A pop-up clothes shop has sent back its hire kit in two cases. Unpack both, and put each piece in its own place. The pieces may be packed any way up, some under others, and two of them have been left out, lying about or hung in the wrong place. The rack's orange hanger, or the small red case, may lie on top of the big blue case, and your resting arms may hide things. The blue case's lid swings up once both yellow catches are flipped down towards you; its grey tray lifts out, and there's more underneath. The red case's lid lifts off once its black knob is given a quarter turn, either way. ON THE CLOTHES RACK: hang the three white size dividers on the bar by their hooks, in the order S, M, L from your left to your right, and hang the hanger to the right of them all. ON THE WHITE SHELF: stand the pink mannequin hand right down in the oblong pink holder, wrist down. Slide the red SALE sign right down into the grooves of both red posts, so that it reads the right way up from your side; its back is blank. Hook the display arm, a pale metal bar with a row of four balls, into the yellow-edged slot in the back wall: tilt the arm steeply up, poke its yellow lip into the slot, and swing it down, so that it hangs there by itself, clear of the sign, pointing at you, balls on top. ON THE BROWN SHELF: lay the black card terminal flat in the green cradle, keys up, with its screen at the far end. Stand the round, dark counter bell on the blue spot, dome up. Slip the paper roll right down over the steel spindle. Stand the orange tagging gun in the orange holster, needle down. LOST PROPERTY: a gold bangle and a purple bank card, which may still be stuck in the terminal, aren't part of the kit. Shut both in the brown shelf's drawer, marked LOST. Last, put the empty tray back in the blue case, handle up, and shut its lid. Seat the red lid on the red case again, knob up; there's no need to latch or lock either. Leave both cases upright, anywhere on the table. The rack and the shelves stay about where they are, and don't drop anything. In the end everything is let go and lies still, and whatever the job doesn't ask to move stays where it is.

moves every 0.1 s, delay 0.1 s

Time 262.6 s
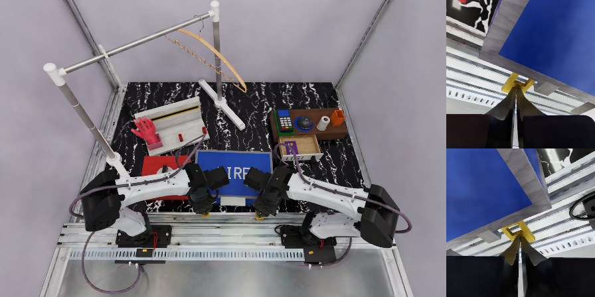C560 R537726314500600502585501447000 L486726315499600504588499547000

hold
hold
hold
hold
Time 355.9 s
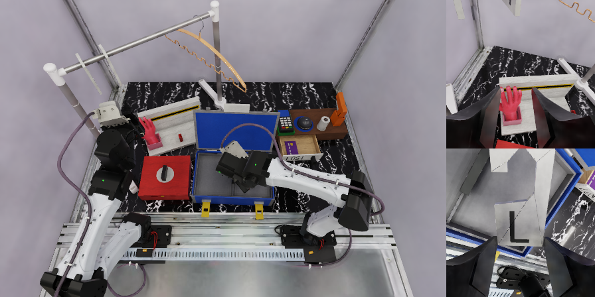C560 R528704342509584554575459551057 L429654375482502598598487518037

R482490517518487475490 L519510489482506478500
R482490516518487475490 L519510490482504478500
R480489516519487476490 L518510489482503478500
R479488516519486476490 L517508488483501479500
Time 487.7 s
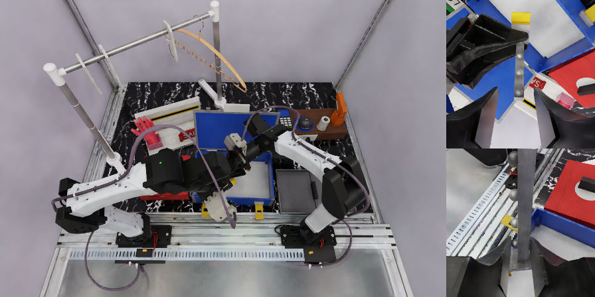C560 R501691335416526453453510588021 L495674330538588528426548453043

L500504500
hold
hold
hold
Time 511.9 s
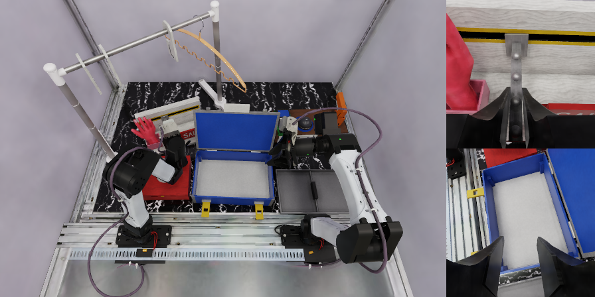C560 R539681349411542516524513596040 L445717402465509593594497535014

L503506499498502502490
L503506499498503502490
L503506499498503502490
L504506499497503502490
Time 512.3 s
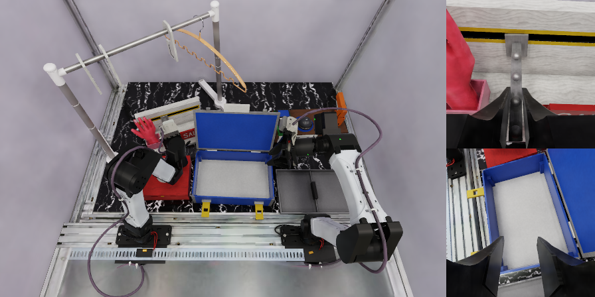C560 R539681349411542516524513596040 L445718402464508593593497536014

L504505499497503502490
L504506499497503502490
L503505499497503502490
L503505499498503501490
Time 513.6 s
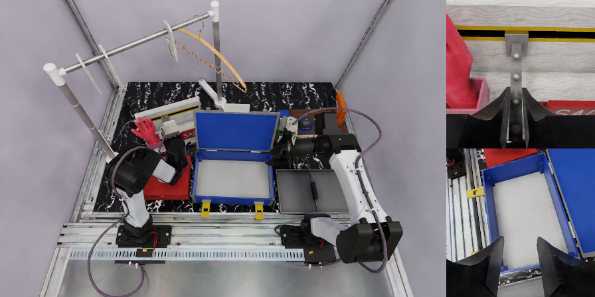C560 R539681349411542516524513596040 L446718402466509594594499534014

hold
hold
hold
hold
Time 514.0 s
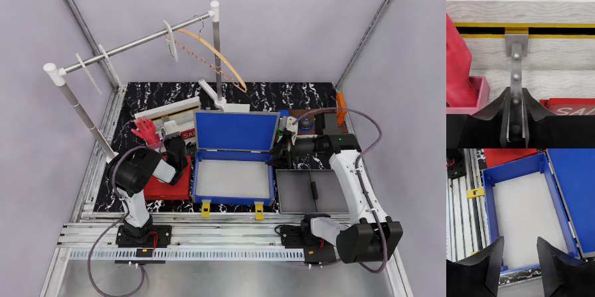C560 R539681349411542516524513596040 L446719401466510593594500534014

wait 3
R505504500498504499500 L500498501500500499518
R510508500496507497500 L500498501500500499518
R518515498494512494500 L500500500500500500517
R526522495492518491500 L499501500499500500500
R533529493489522488500 L499497497498500501500
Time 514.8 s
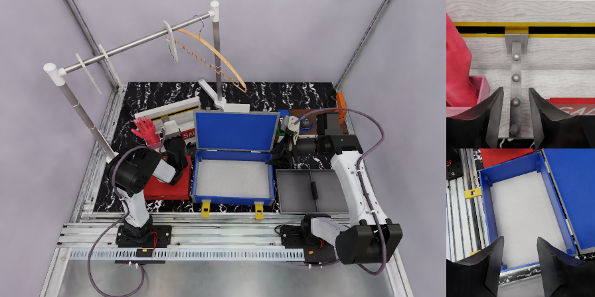C560 R542682349413543521530514594040 L446719401466510593594500534030

R537532492488525487500 L500494494
R539534493487526487500 L501487492
R540537491485526487500 L501482490
R540537490485527487500 L501482489
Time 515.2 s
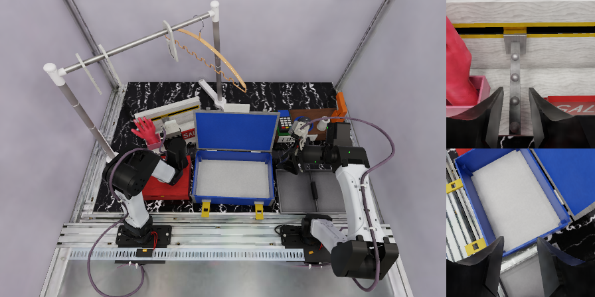C560 R552688349424553537552515584040 L447716401467510594594501533030

R540536490485527487500 L499485489
R540536489485527488500 L498491487496499502500
R541535490486527488500 L496494487495499502500
R542536489485527488500 L495498485491501503500
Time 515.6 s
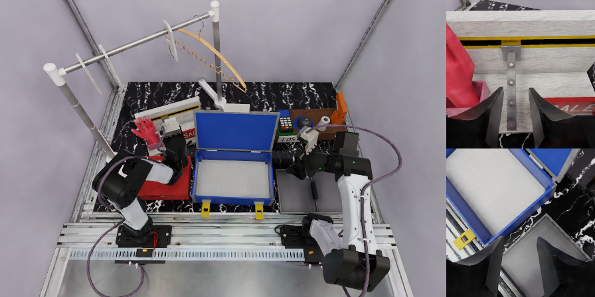C560 R563695348440563549571515568040 L449711399469510595595501531030

R542536489486527488500 L494502482489503504500
R542535489486528488500 L491503475484508504500
R542534489487528488500 L489504468480512503500
R543532490488528487500 L484498464480514502500
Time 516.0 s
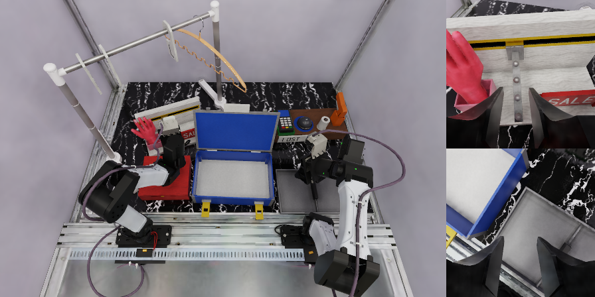C560 R573703345458573554586514548040 L448706394475517595597505525030

R544530492489528487500 L480494464481513500500
R534524494491522490500 L484505472484510501500
R534523494492522490500 L488508475484510501500
R536524493492523489500 L491505478485510501500
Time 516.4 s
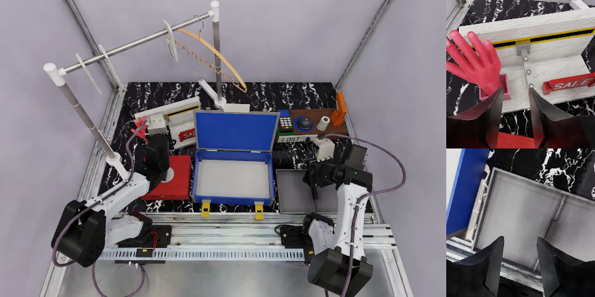C560 R582709344475580555595509530040 L443699386484525596599504515030

R538525493493524489500 L490494483490508500500
R538524494493524489500 L489480490497504498500
R529517496495518491500 L494485496499503499500
R523518498497514492500 L497495499499502500500
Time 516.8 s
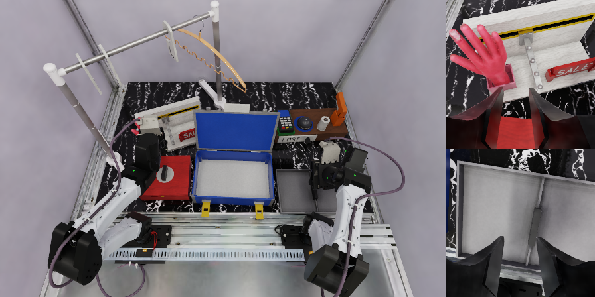C560 R590715343491584553599503512040 L440695382490530595599503510030

R518521499497511494500 L497499500
R516523498497510495500 L497497501501500500500
R515520498497509496500 L496495502
R512516498497507496500 L496495502
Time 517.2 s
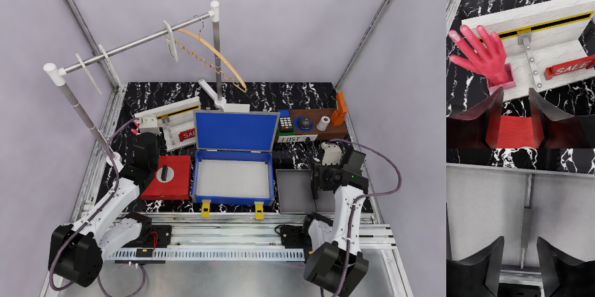C560 R593719343496585553600500507040 L440695381491531595600503508030

R509515496497506497500 L496495502
R507516494496505498500 L496495502
R505517493496505498500 L497495502
R504517493495504499500 L497495502
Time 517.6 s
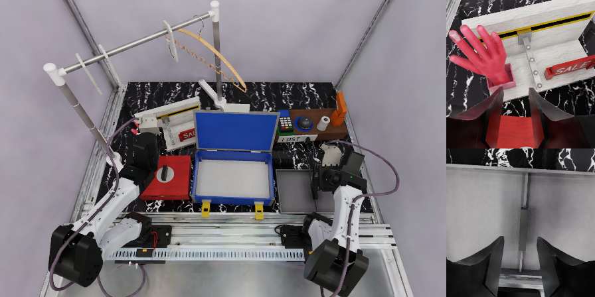C560 R593721343497585552600500506040 L440695381491531595600503508030

R505514494496504498500 L497495502
R506511495496504498500 L498495501
R506509495497504498500 L499495501
R506509495497504498500 L501495501
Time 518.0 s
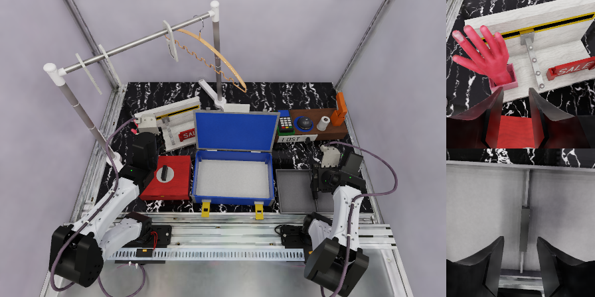C560 R593723343496586551600501506040 L439695382490531594600504509030

R506508495497504498500 L501496501
R505508495497504498500 L501496501
R505507495497504498500 L501497501
R504505497498503498500
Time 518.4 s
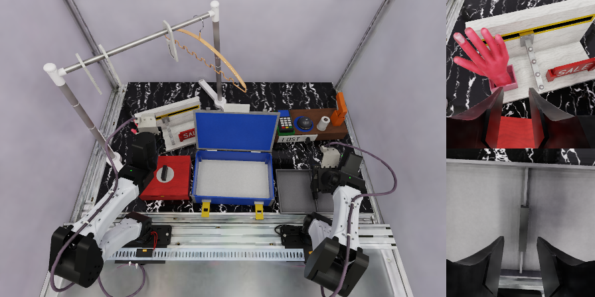C560 R594724342498587550600500504040 L439694382490530595600503509030

R503502498
hold
hold
hold
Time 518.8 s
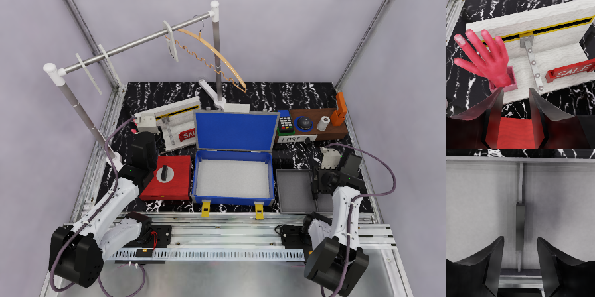C560 R595725341500587549600499502040 L439694382490530595600503509030

hold
R500504503502501500500
R502508506503502500500
R501511506502502500500
R502510506
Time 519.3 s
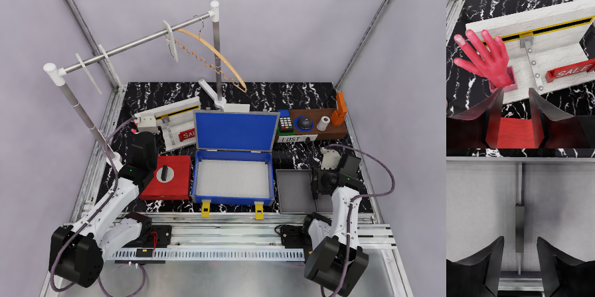C560 R595727341501587549600499501040 L439694382490530595600503509030

R501509505
R501509504
R501509504
R500508505
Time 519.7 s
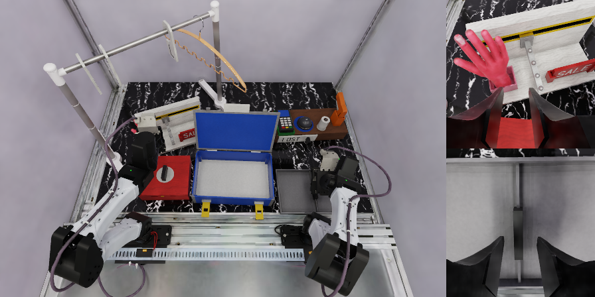C560 R595730342501587549600499499040 L439694382490530595600503509030

R500508505
R500508505
R500506504
R499506502
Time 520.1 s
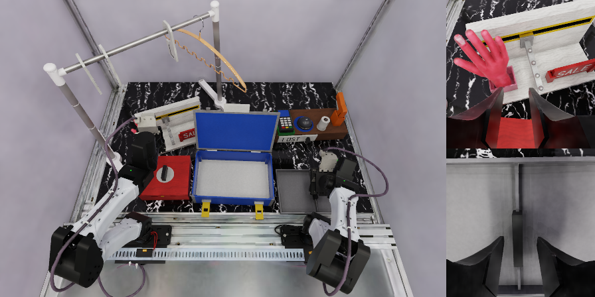C560 R595733343501587549600499499040 L439694382490530595600503509030

R498505500500500501500
R498506499
R498503500
R498502501
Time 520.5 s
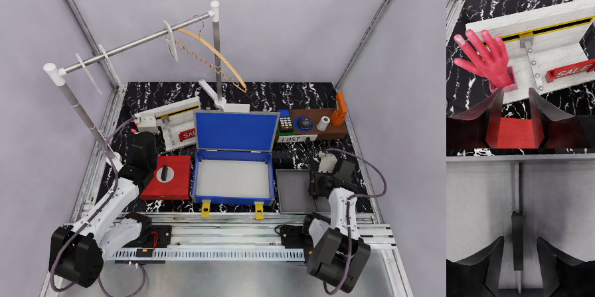C560 R595735342501587549600499499040 L439694382490530595600503509031

hold
hold
hold
hold
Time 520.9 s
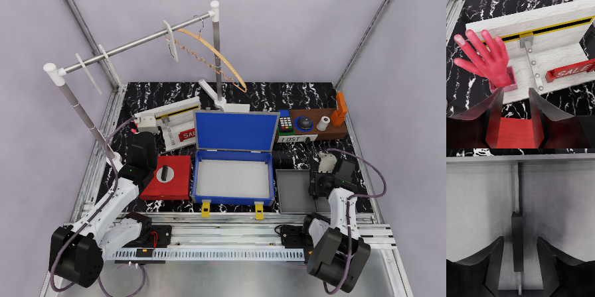C560 R595735342501587549600499498040 L439694382490530595600503509031

hold
R499500500500499500460
R499500500500499500460
R499500500500499500473
R499500500500499500487
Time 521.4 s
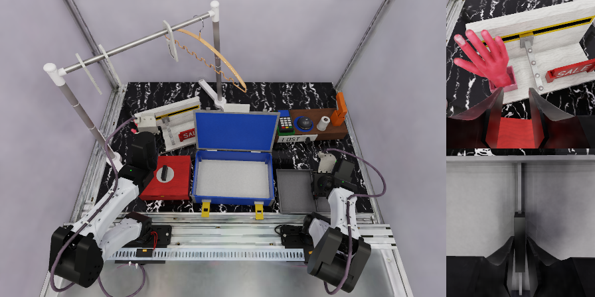C560 R595735342501587549600499499013 L439694382490530595600503509031

R500500500500499500487
R500500500500499500487
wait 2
R499501498499499501490
R497502495498500501490
R497495494497500502490
R496488492496500502490
R498482496498499501490
R500475501500499500490
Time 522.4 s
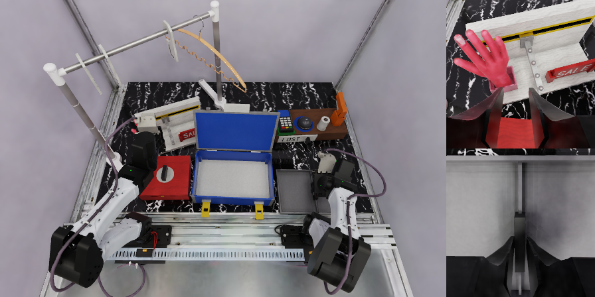C560 R594735341500588547600500499013 L439694382490530595600503509031

R501478505
R503480507504500498490
R503483509505500498490
R504483509505500498490
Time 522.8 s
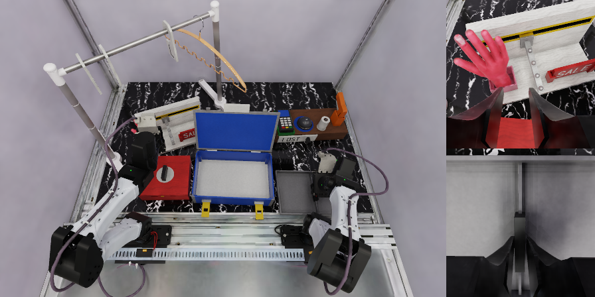C560 R593733340499589545600502499013 L439694382490530595600503509031

R504484510505500498490
R505483510505500498490
R505485510505500498490
R503489508504500498490
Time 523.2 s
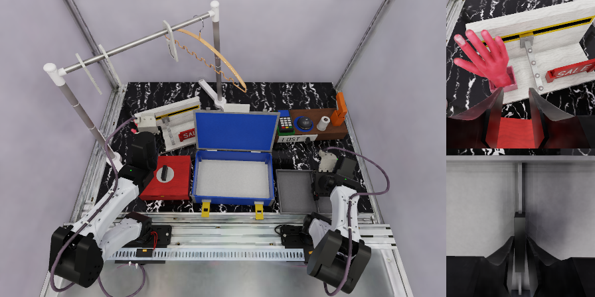C560 R594730342500588547600500500013 L439694382490530595600503509031

R501496503
hold
hold
hold
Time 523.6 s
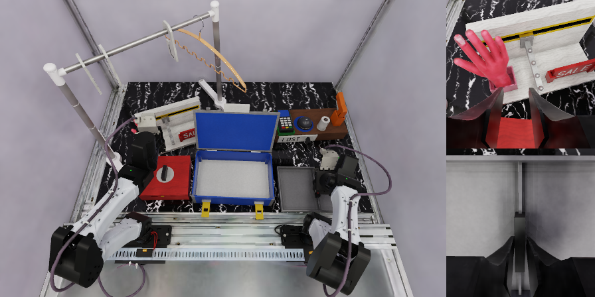C560 R595729342501587549600499500013 L439694382490530595600503509031

R497495492498502501490
R494490484496504502490
R494472480497507501490
R495458479498510500490
R497444482502514498490
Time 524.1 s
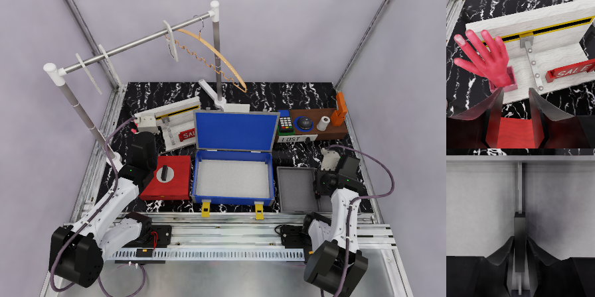C560 R593722339502587549600499496013 L439694382490530595600503509031

R498438483503518497490
R490443488504518497490
R484449494505518497490
R476465500504513499490
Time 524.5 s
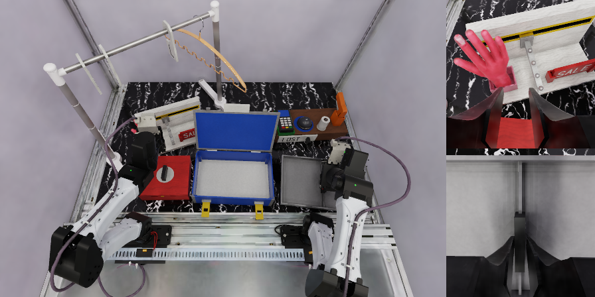C560 R591702339510582557599496488013 L439694382490530595600503509031

R474476504503512500490
R485487504502513500490
R484492508501513500490
R481495511501512500490
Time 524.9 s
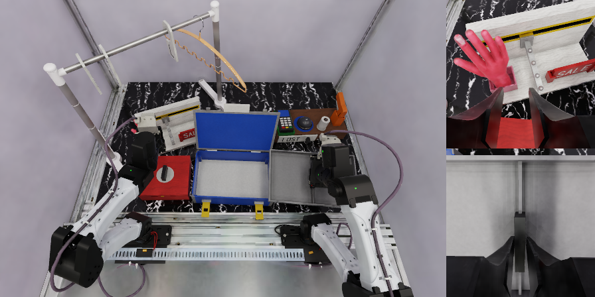C560 R578694339507580560599499490013 L439694382490530595600503509031

R476495513502510499490
R469495515503507500490
R470496516503508501490
R469497517504508501490
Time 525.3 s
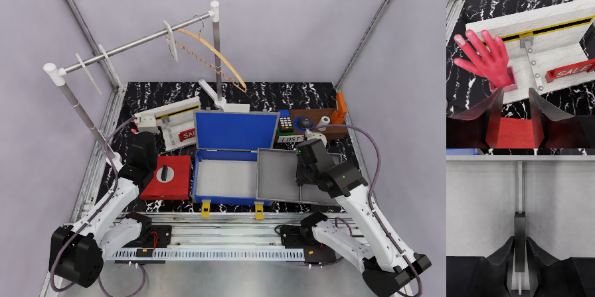C560 R566694341505582557600499493013 L439694382490530595600503509031

R477496516504508501490
R474497517504507500490
R471497518505507501490
R464497520505505500490
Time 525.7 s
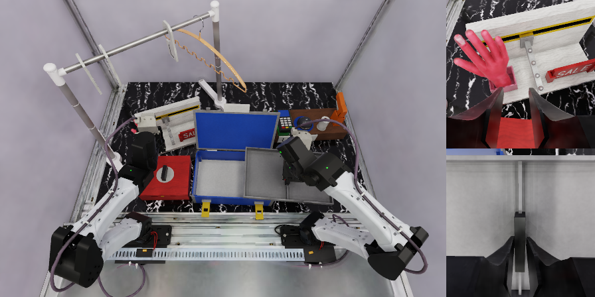C560 R555694343503584555600501493013 L439694382490530595600503509031

R471497518505505501490
R471497519505505501490
R470496520505505501490
R463497520504504500490
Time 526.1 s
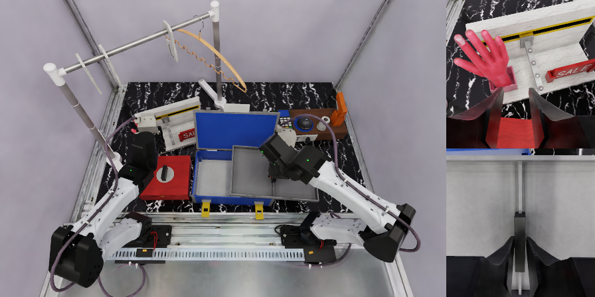C560 R544695345501585553600503494013 L439694382490530595600503509031

R470498517504503500490
R471499517504504500490
R470499517504503500490
R462499518504502500490
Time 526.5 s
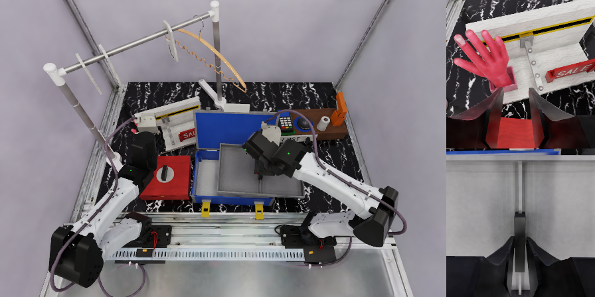C560 R532695348498585552600504496013 L439694382490530595600503509031

R473500516504503499490
R473501516504503499490
R472500517504503500490
R465500518504502500490
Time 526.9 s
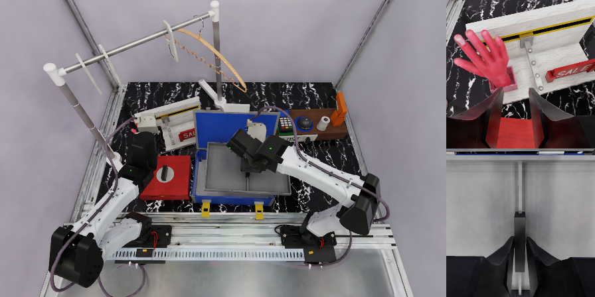C560 R521696351496586551600506498013 L439694382490530595600503509031

R464509518504501501490
R469514517505502501490
R480512515505503501490
R489514512505503501490
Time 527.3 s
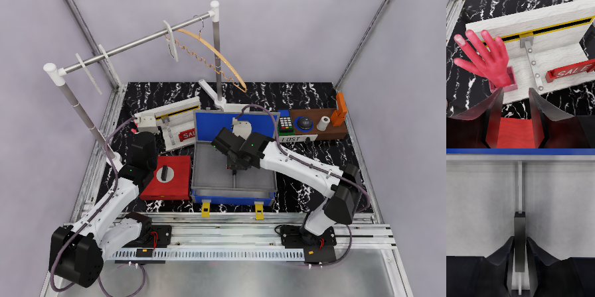C560 R511699353495586551600506500013 L439694382490530595600503509031

R496515511505503500490
R500518509505503500490
R505523507504503498490
R507521505503503497490
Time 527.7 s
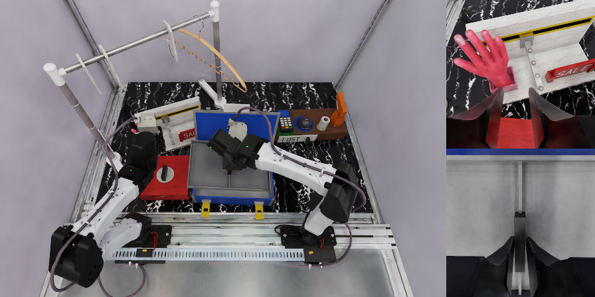C560 R508703355492585552600509500013 L439694382490530595600503509031

R507516505503503497490
R507513505503503496490
R509514504503503496490
R511516502502503494490
